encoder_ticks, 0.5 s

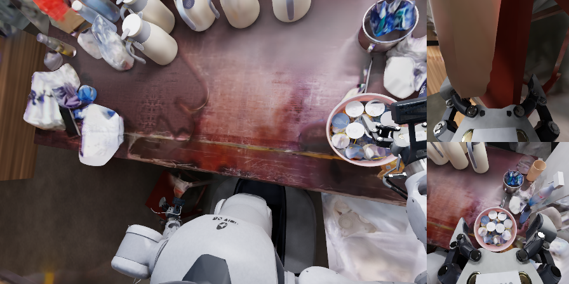R joints -70 -18 103 -122 -12 13 76, 456 -346 337, 81 20 -54, 26 -97 3, 126. L joints 128 -85 -118 -40 129 24 28, -36 541 -280, 57 51 -64, -26 -62 -74, 126. Camera 329 -162 954, 1 36 -93, 12 -93 -36
1247,1839,3225,656,1906,2196,2911,126,3501,1079,703,1592,3512,2327,2361,126

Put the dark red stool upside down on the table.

1247,1839,3225,656,1906,2196,2911,126,3499,1080,701,1591,3514,2328,2362,126
